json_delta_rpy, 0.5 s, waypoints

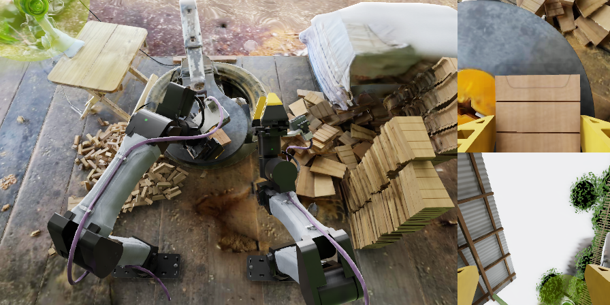R 331 -126 405, 80 9 59, 58 9 -81, 84. L 292 11 280, 36 -52 -77, -82 -57 0, 60. Camera -121 -29 928, 50 -1 -87, 2 -100 2

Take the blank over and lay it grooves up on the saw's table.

{"right": {"position": {"x": -1.4, "y": -0.3, "z": 1.8}, "rotation": {"roll": 0.2, "pitch": -0.3, "yaw": 0.1}, "grip": 0.91}, "left": {"position": {"x": -0.2, "y": 1.1, "z": -14.6}, "rotation": {"roll": 0.2, "pitch": 0.1, "yaw": 0.1}, "grip": 0.20}}
